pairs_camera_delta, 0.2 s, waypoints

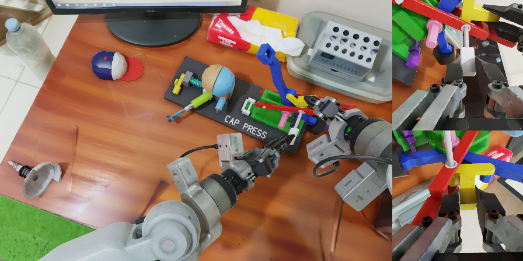R 221 -57 716, -23 -40 89, -75 -50 -43, 15. L 180 14 724, 76 -50 42, 46 -6 -89, 15. Camera 842, 0 -31 -95

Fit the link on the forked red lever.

R: position x=-1 y=+1 z=+0 rotation rx=+0.0 ry=+0.1 rz=+0.3 grip=+13 | L: position x=+0 y=+0 z=+0 rotation rx=+0.1 ry=+0.1 rz=+0.0 grip=-15
